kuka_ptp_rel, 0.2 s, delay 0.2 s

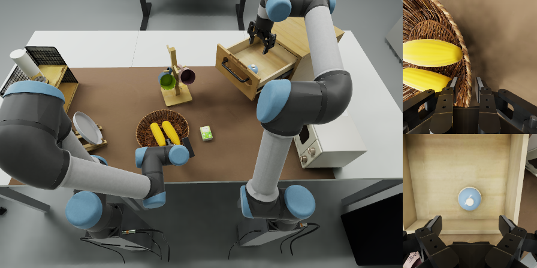R joints -185 -66 58 -81 -90 51, 668 -315 368, -1 0 -100, -83 -56 1, 83. L joints -262 -86 141 -135 -59 -18, 305 108 48, 49 22 -84, -77 -33 -54, 26. Camera -193 -9 1022, 52 -3 -85, -4 -100 1

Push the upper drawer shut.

R: GRIP(83.2)
L: PTP_REL {A1 -1.05, A2 -1.95, A3 -0.59, A4 3.17, A5 -0.20, A6 -1.21}
L: GRIP(25.6)
